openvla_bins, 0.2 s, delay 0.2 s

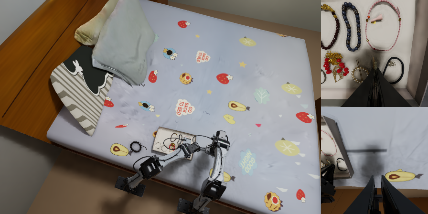R 348 319 1217, -2 44 90, 95 29 -13, 16. L 168 331 1312, 4 19 98, 96 26 -9, 6. Camera 1375, 0 -43 -90

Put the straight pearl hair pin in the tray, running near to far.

128 128 128 128 128 128 41 128 128 128 128 128 128 55
